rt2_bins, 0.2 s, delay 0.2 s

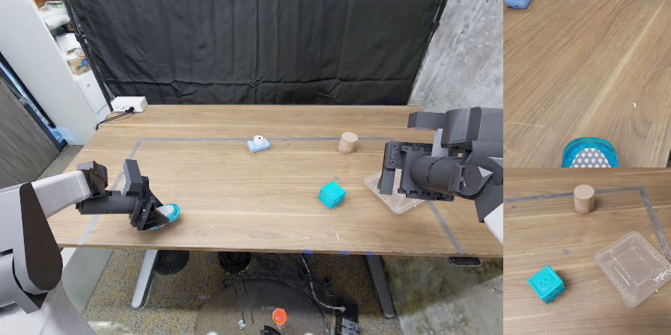R 336 -294 222, 74 -10 -67, -13 -99 1, 73. L 374 278 55, 39 -73 -56, -86 -50 5, 48. Camera 12 11 625, 69 2 -72, 2 -100 -1

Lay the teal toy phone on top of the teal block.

0 126 123 128 128 128 124 4 130 114 132 128 128 129 240
